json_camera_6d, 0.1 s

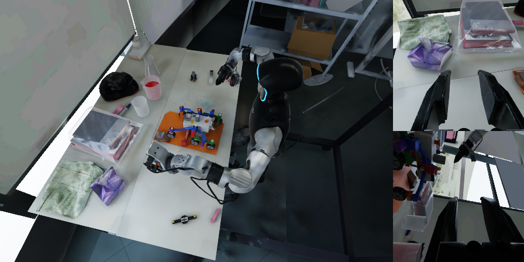R 106 -242 984, -47 70 -53, 27 -46 -85, 25. L -182 110 764, -83 -1 56, 37 -75 54, 29. Camera 902, 0 -53 -85
{"right": {"position": [0.106, -0.242, 0.984], "rotation": [0.840, 0.542, -0.030, 0.268, -0.462, -0.845], "gripper": 0.025}, "left": {"position": [-0.182, 0.110, 0.764], "rotation": [-0.417, -0.657, -0.628, 0.371, -0.754, 0.543], "gripper": 0.029}}

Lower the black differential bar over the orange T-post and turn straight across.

{"right": {"position": [0.105, -0.242, 0.984], "rotation": [0.839, 0.543, -0.029, 0.269, -0.461, -0.845], "gripper": 0.026}, "left": {"position": [-0.160, 0.182, 0.772], "rotation": [-0.594, -0.507, -0.625, 0.188, -0.842, 0.505], "gripper": 0.030}}
